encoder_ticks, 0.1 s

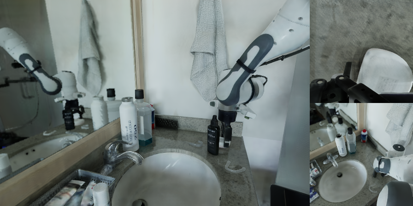R joints -56 12 16 -136 -6 148 -55, 387 -326 13, 0 0 -100, -32 95 0, 87. Camera 264 448 402, 54 -81 -25, -84 -55 -3
1408,2182,2224,499,1978,3729,1419,87

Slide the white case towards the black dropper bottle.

1407,2177,2226,498,1980,3725,1416,52
